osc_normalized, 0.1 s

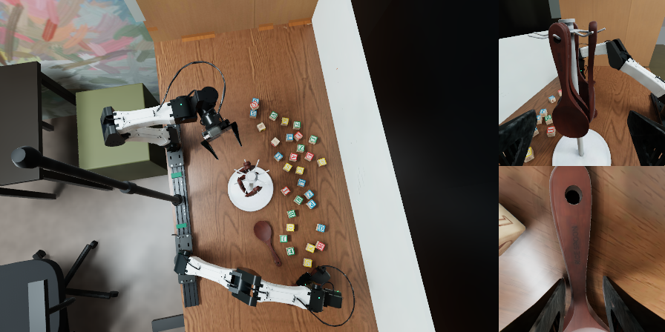R 505 -428 15, 11 1 -99, 55 -84 5, 35. L 259 114 347, 36 -93 -9, -93 -35 -7, 91. Camera 299 -120 1261, 3 18 -98, 99 -15 0

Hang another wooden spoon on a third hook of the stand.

[0.000, 0.000, 0.000, 0.000, 0.000, 0.000, 1.00, 0.000, 0.000, 0.000, 0.000, 0.000, 0.000, -1.00]
